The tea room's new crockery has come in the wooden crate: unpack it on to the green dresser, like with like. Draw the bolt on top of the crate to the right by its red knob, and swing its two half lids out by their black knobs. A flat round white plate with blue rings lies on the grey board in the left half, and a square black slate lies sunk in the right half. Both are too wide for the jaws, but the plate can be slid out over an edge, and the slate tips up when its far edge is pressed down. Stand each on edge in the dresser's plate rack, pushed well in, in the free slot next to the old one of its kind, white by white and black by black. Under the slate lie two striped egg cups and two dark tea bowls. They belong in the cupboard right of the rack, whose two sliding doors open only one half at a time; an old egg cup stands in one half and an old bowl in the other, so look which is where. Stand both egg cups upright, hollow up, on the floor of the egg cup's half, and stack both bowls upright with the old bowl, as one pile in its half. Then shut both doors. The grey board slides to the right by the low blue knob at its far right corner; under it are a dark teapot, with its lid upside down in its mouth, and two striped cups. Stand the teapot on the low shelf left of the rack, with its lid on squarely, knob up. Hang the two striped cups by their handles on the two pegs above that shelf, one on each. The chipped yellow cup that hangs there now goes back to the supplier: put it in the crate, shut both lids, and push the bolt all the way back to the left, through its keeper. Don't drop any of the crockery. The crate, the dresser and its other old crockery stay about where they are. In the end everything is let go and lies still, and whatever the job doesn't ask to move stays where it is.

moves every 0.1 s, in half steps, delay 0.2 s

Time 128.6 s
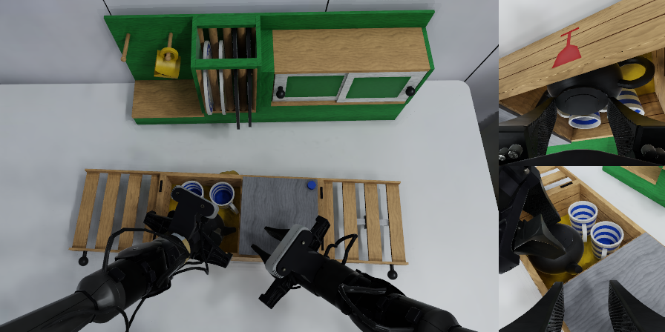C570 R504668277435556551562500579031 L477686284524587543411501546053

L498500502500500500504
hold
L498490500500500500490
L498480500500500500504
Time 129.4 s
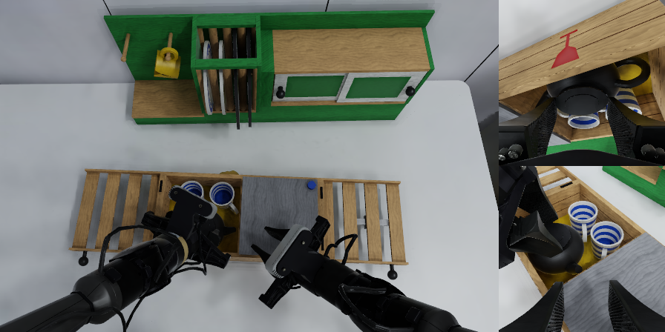C570 R504668277435556551562500579031 L476684283523588542411501546053

R498492504493508512500 L488396509489476481500
R496484508487514521500 L496400510475458467500
R493474514478522535500 L508418510464444452500
R491468516474526543500 L514430509456440446500
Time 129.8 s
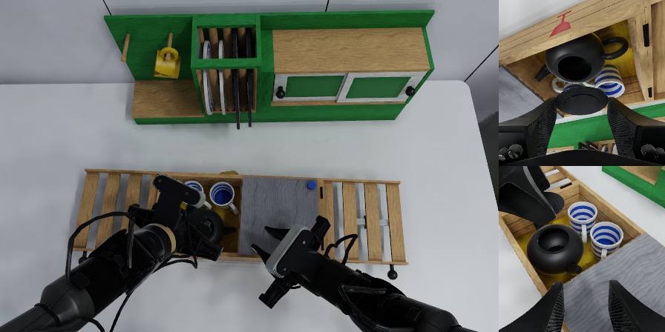C570 R504667277434555552564504577031 L474670285524588540407509535053

R491458520465530556500 L520436507455442440500
R489450522457534566500 L522438507453444438500
R487444523451534574500 L524438507453448434500
R485442523446532578500 L526438509451452432500
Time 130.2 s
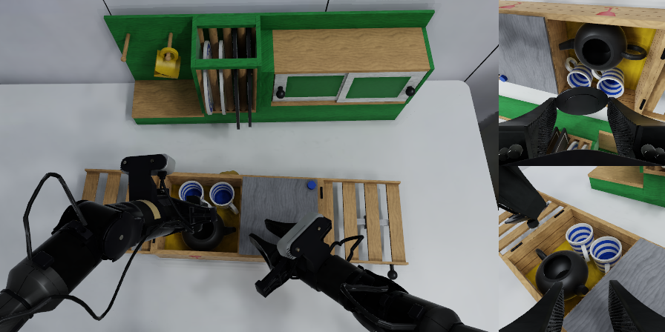C570 R503662281430545555571535561031 L475661286538588529409541494053

R485440525444528582500 L526440509451454428500
R485438525442524581500 L528442509451458426500
R483436527442520581500 L528442509453462424500
R483434527440516581500 L528440509453466424500
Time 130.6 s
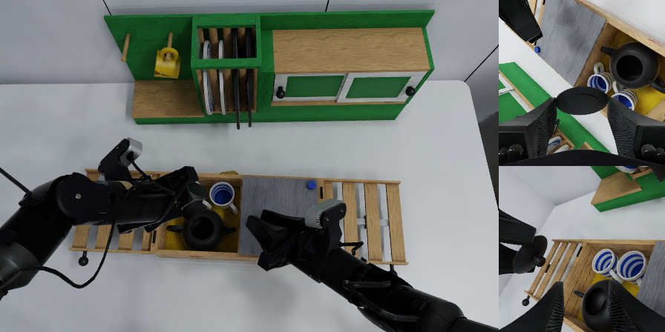C570 R502655285424532557556577531031 L477653289561576522437563455053

R481432527442510581500 L524448505461472432500
R483434527442506581500 L520456503467478440500
R465442522453502566500 L518462501472484449500
R447452520464500550500 L516464501478486453500
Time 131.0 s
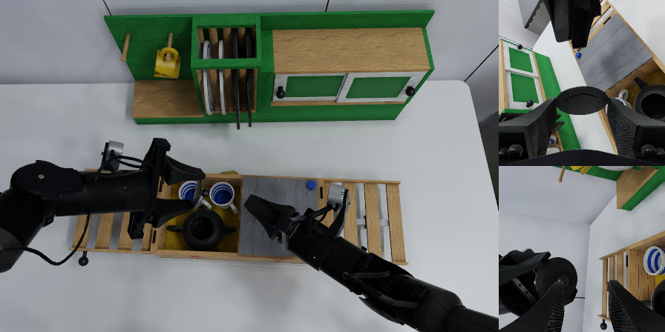C570 R500647289420517557517598496031 L480646291581555521474566430053

R443466515481498529500 L514472499487494467500
R448476510491498516500 L510478498495498482500
R466484506498500508500 L508484496500502490500
R480488503 L508486496500504494500
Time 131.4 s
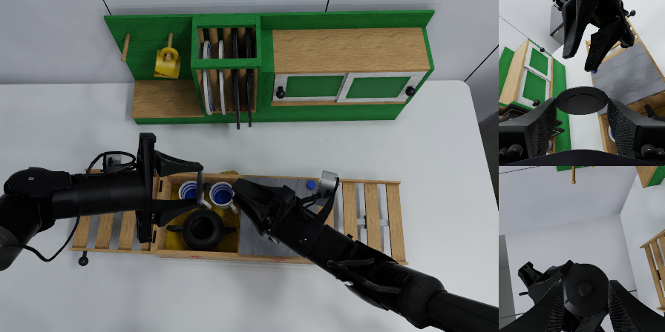C570 R493643292417509556497598481031 L481643292588542523491562422053

R490492502 L506488494500504494500
R492492502 L506488494500504494500
R492492502 L506488496
R492492502 L504492500
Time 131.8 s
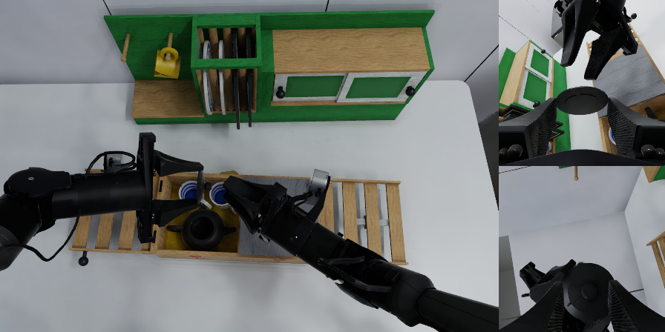C570 R491643292418508556496598480031 L481642291588541522491562422053

R494494502 L502494502
R496496500 L502496502
L500496502
hold
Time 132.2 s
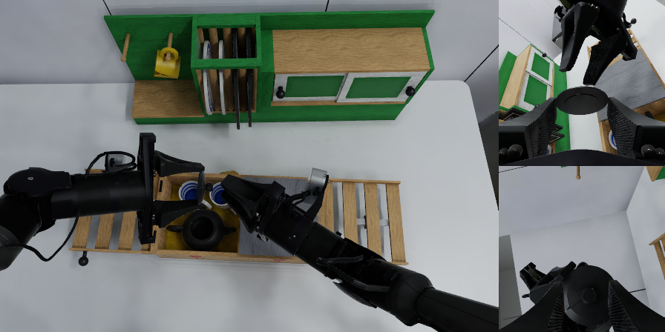C570 R491642292418507556495598480031 L481642291589540521491561422053

hold
hold
hold
hold
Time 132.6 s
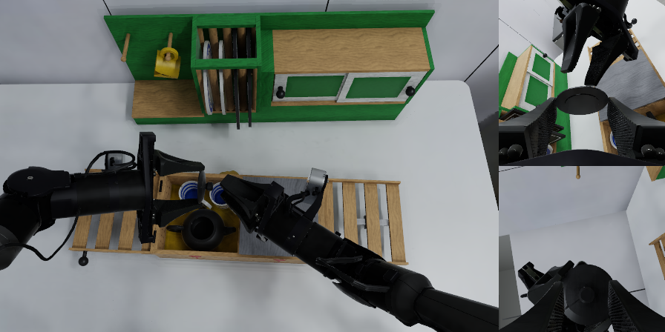C570 R490642292418508556496598480031 L481641291589540522491562422053

R492500502500496500500
R484500503500494500500
R476500505498494500500
R474500503498494498500
R476502501
R476502497
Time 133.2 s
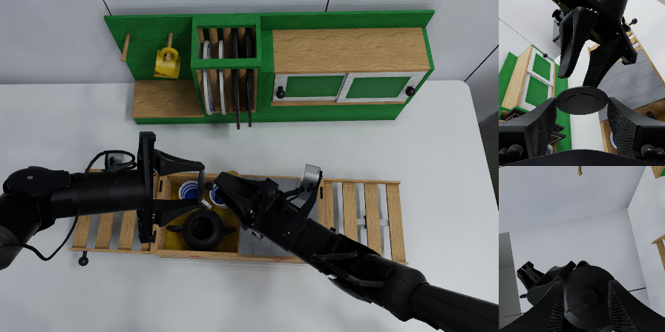C570 R487641294417507555496598481031 L481641291589540522491562422053

R484504495
R492502498
R498502500498500500476
R500502500500500500476
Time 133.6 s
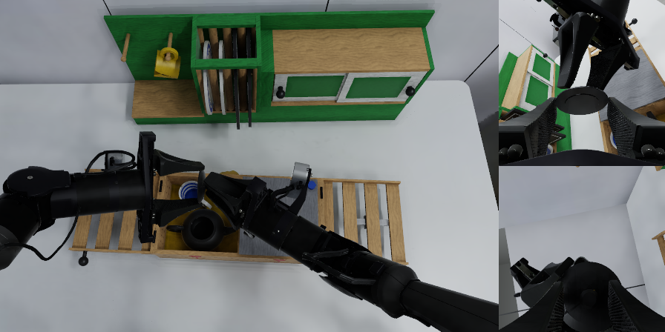C570 R484641293416508553497598480031 L481641291589540522491562422053

R500502500500500502489
hold
hold
hold
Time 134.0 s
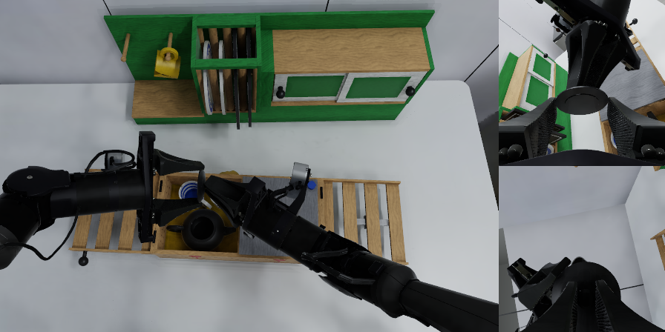C570 R484642293416509553498598480013 L481641292589540522491562422053

hold
hold
hold
hold
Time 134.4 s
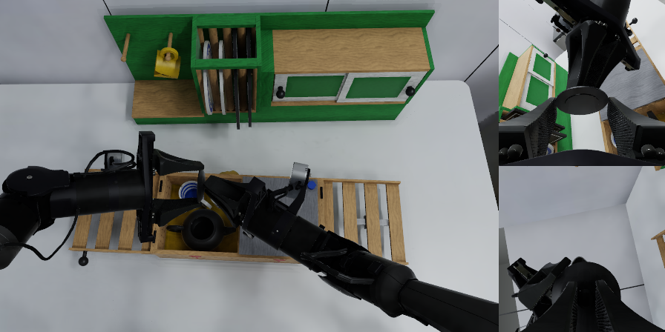C570 R484642293416508553497598480013 L481641292589540522491562422053

L502500500500498500518
R500500500 L502502500500498500518
L500502500500498500511
hold
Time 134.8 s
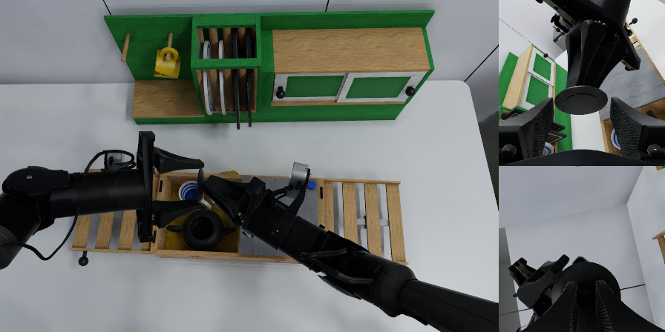C570 R484641293415507553496598481013 L481641292589540522491562422069

L488502501
L474502503
L456506502510506504500
L442510497520512511500
R498510498507500484490 L444520489541526522500
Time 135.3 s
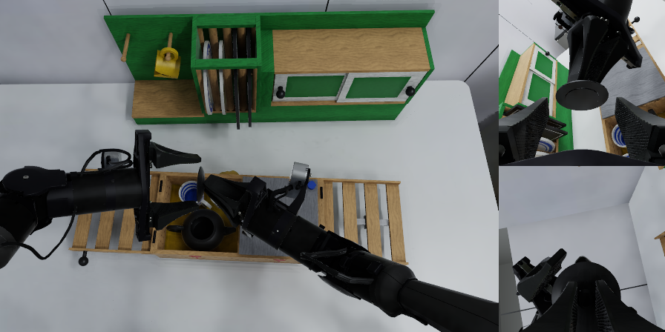C570 R484641293415507553496598481013 L478641293589539524493563422070

R494516498515498471490 L453526488559536531500
R490522496524496457490 L459530486570546537500
R488514493532494451490 L459532484576552540500
R484512493543488440490 L457534486578558542500
